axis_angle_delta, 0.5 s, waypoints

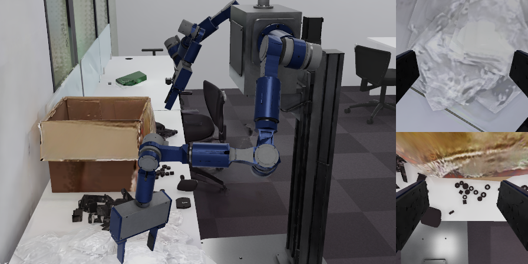R 378 -219 325, 43 -1 -90, -3 -100 0, 65. L 508 509 127, 15 -22 -96, -85 -53 -1, 86. Base. Camera 460 1603 867, -10 -93 -34, -99 11 0

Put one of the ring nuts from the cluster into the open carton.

right position: -5.3 -2.4 -1.5; gripper: 6.6
left position: -0.1 -0.1 0.0; rotation: -0.65 -0.76 -0.02 0.3
base: 0.0 0.0 0.0
